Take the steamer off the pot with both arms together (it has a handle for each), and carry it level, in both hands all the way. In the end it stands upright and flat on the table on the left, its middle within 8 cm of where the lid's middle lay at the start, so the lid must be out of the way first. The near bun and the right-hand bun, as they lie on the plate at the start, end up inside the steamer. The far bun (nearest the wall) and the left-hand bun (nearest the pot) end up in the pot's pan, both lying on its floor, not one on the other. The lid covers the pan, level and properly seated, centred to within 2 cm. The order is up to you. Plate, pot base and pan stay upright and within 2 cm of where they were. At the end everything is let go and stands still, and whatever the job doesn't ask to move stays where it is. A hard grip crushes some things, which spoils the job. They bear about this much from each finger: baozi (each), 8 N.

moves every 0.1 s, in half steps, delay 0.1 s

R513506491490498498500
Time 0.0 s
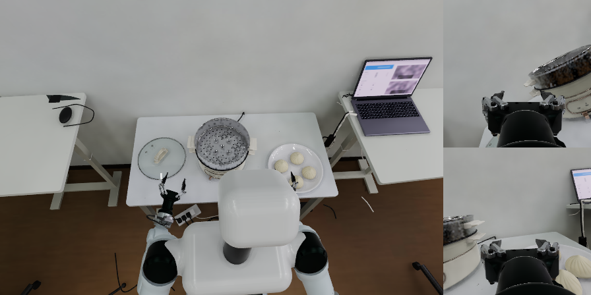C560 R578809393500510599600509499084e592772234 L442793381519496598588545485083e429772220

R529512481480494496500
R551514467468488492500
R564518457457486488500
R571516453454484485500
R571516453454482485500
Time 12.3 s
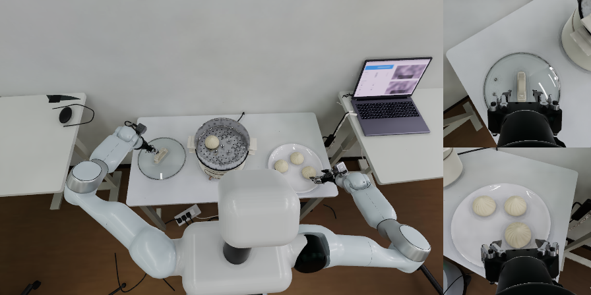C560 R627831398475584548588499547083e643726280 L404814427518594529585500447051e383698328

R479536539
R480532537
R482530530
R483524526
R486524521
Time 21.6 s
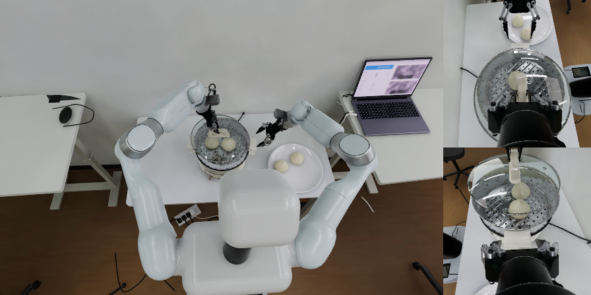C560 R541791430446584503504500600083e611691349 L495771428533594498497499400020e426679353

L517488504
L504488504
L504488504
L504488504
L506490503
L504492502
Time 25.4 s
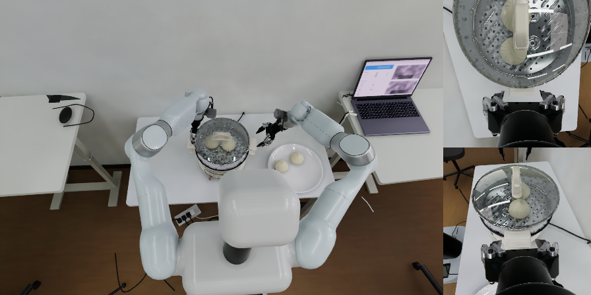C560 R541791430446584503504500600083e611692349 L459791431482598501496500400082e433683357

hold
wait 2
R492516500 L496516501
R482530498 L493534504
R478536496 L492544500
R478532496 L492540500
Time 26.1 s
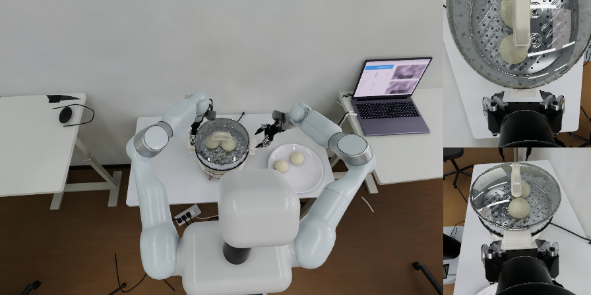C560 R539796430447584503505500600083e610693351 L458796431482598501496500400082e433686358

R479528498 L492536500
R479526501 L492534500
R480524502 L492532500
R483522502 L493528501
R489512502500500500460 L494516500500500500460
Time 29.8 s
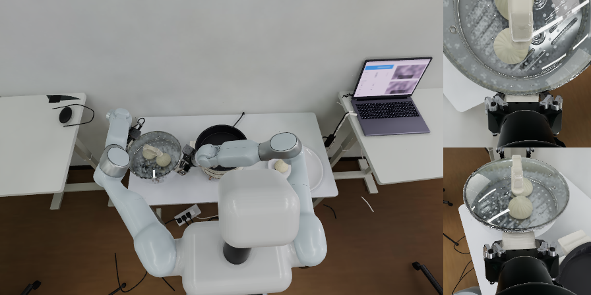C560 R442815402451585521539500592076e560713369 L369818430482598507461500408076e401708345

R497582500 L501574501
R499566501e493560490 L501558504
R497548503e499552490 L501538507
R496538501 L501528504
R497530503 L500522506
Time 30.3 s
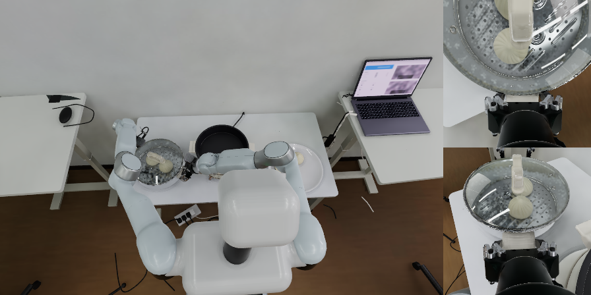C560 R442833402452585520539500592076e557726367 L369835430482598507461499408076e406723348

R496526504 L501518507
R498514504 L501508507
R499504501e504514496 L501500504
L500500500500500500490
L500500500
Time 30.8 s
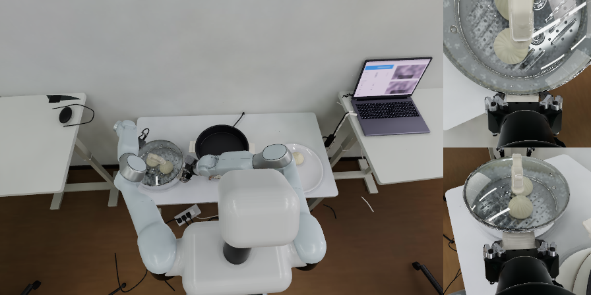C560 R441837402451585521539500592076e556730366 L369838430482598507461499408076e409727349

hold
hold
R500500500500500500514 L500500500500500500514
R500500500500500500508 L500500500500500500508
R500500500500500500507 L501500499500500500507
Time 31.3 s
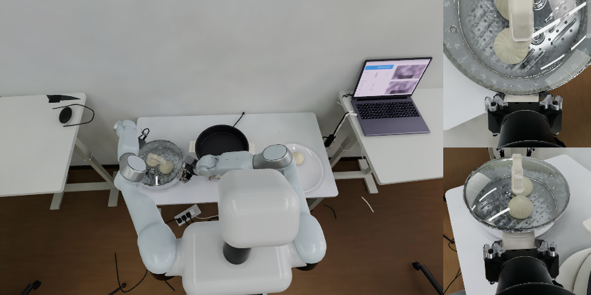C560 R441837401451585521539500592081e556730366 L369838430482598507461499408080e409727349

R503500503
R503500503
R503500503 L499496501
R503500503
R508474500 L504474499
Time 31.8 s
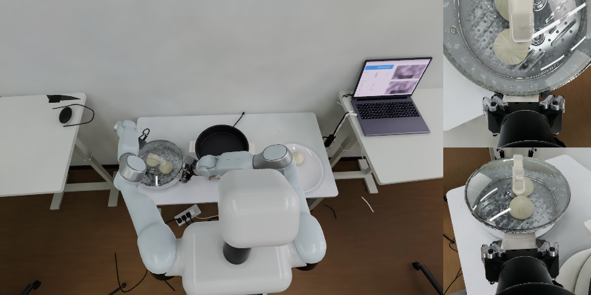C560 R441837402451585521539500592083e557729366 L369838430482598507461499408082e407724348

R511448498 L510450496
R502414479500504500500 L519420497499500496500
R495398459500506500500 L528408496498502491500
R493386436501508501500 L540392493495502483500
R503384432501512501500 L550382487492500477500
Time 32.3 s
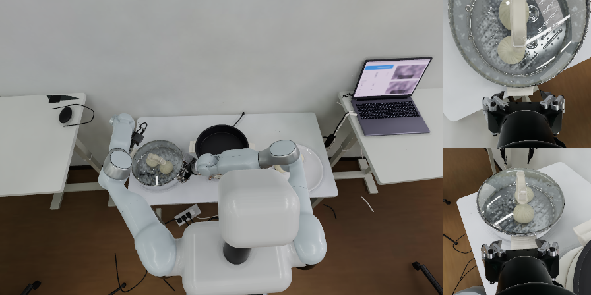C560 R442820395453585523543499590083e563723367 L372822428485599504461498408082e400712345

R552414447500512503500 L569392480493500474468e464452470
R599444472500512503500 L589406473493500471468e465460467
R639478503500514500500 L610436466493502471477
R644492515500514500500e623462468 L615456462493502474493
R649502518500516500500e623460460 L596476466492502480500
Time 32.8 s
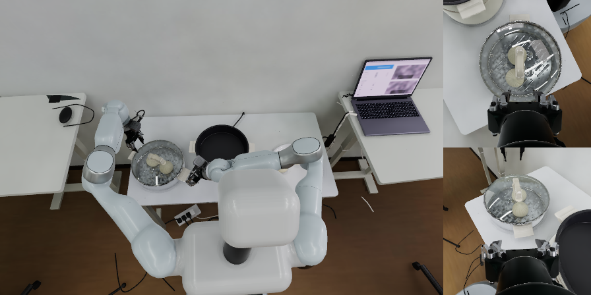C560 R460805386454584528552500585083e583716364 L391799420508600496462499408051e392700338

R649500518501514499500 L569482475495502486500
R649500518501514499500 L537490487499500493500
R649500518500516500500 L513496496
R649500518500516500500 L503498500
R649500518500516500500 Le508484506
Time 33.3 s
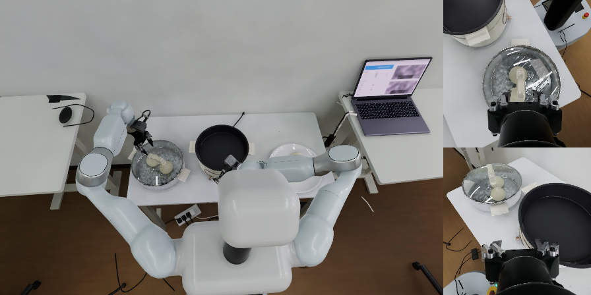C560 R498805389457584534561499579083e613709348 L403796415516598493461500408051e390698335

R649504520499516499500 Le510480507
R649506523499516499500
R647508527500516500500
R649512529500516500500
R651516535500518500500
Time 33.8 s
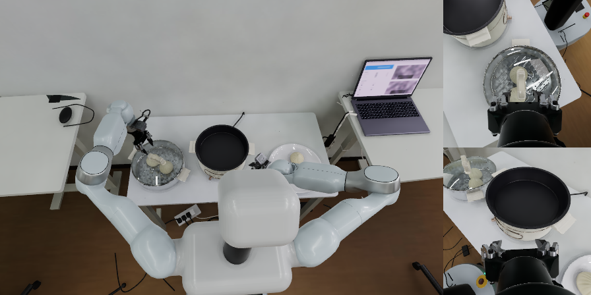C560 R529806393460584537568500573083e632706327 L403796416516598493461500408051e390696335

R648516537500518500500
R647520539501518499500 Le511484509
R643520540501518499500 Le512482508
R643522537500516500500 L496500498
R641522538500516500500 L500500500
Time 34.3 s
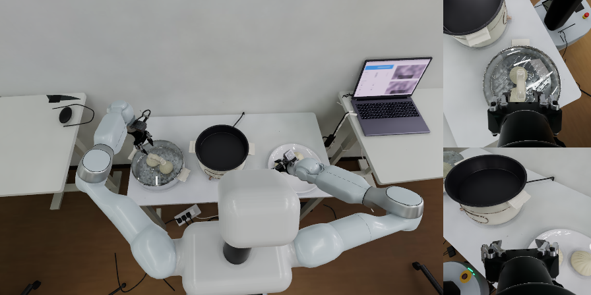C560 R563811402465584542576500565083e641707308 L403796415516598493461500408051e391694336

R644522539500516500500
R640522537500514500500
R643524537500516497500
R640524537500516497500
R623540542500514500500e496518517 Le510488507
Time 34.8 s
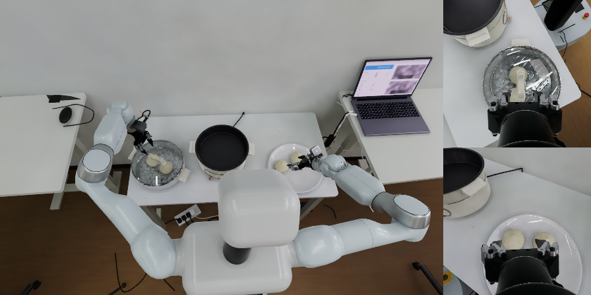C560 R596815411470583546583500556083e643708301 L403796415516598493461500408051e392693336

R608556550499514499500e488524541 Le510486507
R556570538496512498500 L496500498
R511568530497508500500
R489538518
R494518503
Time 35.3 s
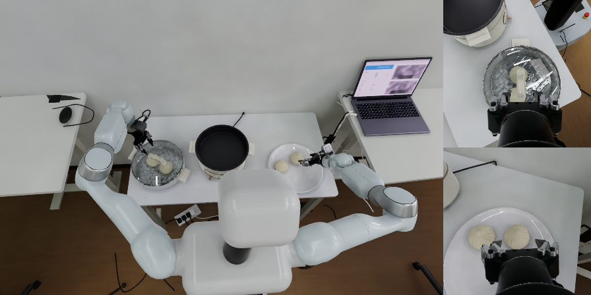C560 R613827421474583549588500547083e641712309 L403796415516598493461500408051e392692337

R499504499
hold
hold
hold
hold
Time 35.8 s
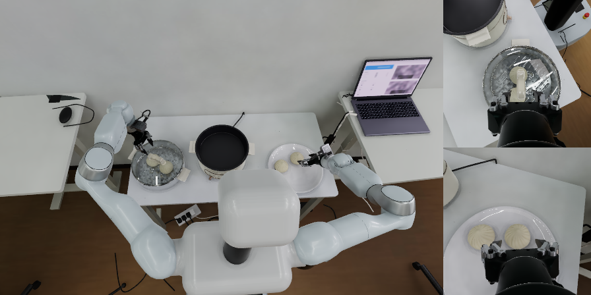C560 R613828421474584549588500547083e640713312 L403796415516598493461500408051e393692337

hold
R494518511
R488536519
R482550522
R481554523
R482550522
R484544521
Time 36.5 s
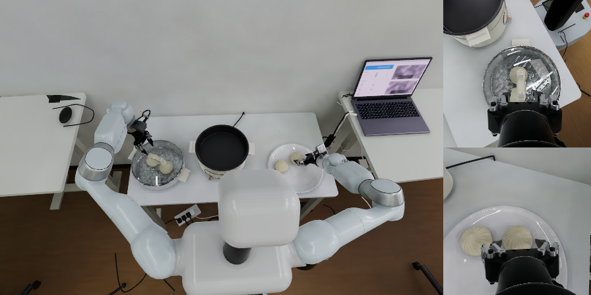C560 R610837427474583549589500547083e636716319 L403796415516598493461500408051e393692337

R487536518
R488530516
R493516510499498499495
R496506504500500500495
R499500501500500500494
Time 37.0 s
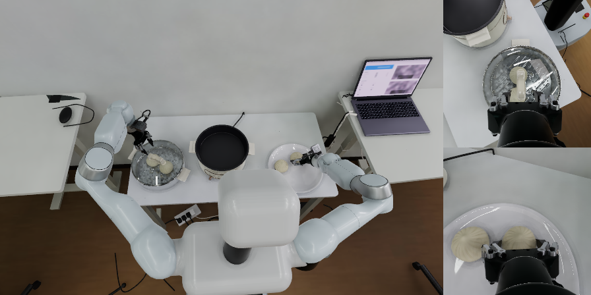C560 R608844430475584548588500547081e632720326 L403796415516598493461500408051e393692337

R500500500500500500494
R500500500500500500494
R500500500500500500494
R500500500500500500507
hold
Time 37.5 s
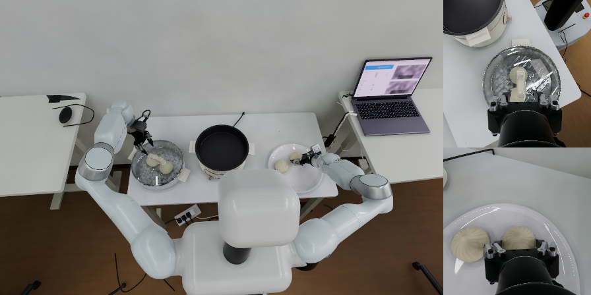C560 R608844430475584549588500547076e633720325 L403796415516598493461500408051e393692337

R499474501
R497450500
R484412506503498500500e527472459
R473388509e529470452
R446376515504496502500
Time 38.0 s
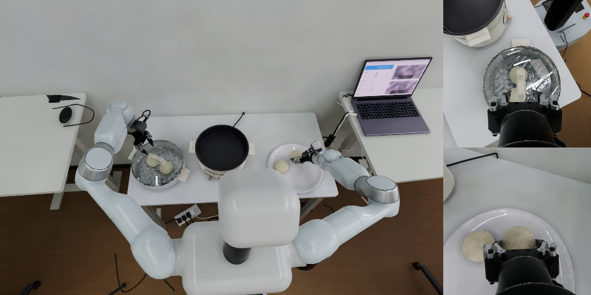C560 R605834429475585547588499548076e635717322 L403796415516598493461500408051e393692337

R427380515504496502500
R399398517506494503500
R383418515504494504500
R372438512501494501500
R362444513501492501500
